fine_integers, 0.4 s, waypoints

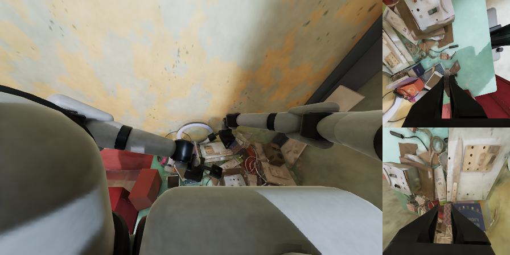R 480 -162 172, -24 -14 -96, 96 12 -26, 26. L 273 24 223, -5 -21 -98, -95 32 -2, 10. Base. Camera 66 61 762, 70 -1 -72, 0 -100 1
47966,-16201,17210,-19865,-22849,4108,2551,27253,2434,22262,17276,-24110,2090,998,0,0,0

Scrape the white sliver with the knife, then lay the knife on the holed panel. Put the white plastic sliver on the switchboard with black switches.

45864,-19586,21480,-20420,-22732,3295,2672,27486,2443,21990,17422,-24309,1836,0,-42,-2,-9
